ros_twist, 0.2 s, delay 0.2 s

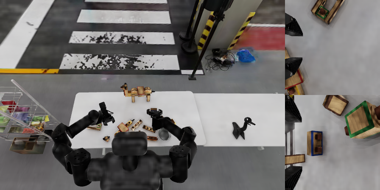R 583 -203 67, 71 -4 -71, 6 100 1, 88. L 438 216 121, 11 1 -99, 36 -93 3, 47. Camera -94 -38 1429, 53 -4 -85, -4 -100 2

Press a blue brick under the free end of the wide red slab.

right_twist: {linear: {x: 0.002, y: -0.002, z: 0.002}, angular: {x: 0.00, y: 0.00, z: 0.00}}
right_gripper: {position: 0.088}
left_twist: {linear: {x: -0.004, y: -0.131, z: -0.103}, angular: {x: -0.04, y: 0.18, z: 0.65}}
left_gripper: {position: 0.047}
